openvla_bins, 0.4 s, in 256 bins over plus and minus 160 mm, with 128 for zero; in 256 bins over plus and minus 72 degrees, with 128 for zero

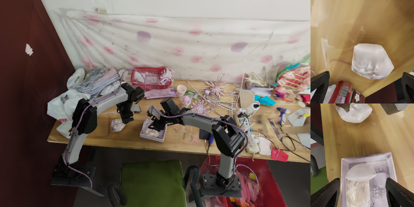R -21 117 988, -71 31 63, 31 -67 67, 55. L -197 79 1027, -30 55 78, 40 81 -43, 89. Camera 997, 3 -57 -82

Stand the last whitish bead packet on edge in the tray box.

197 109 95 129 141 141 221 128 129 131 126 130 131 255
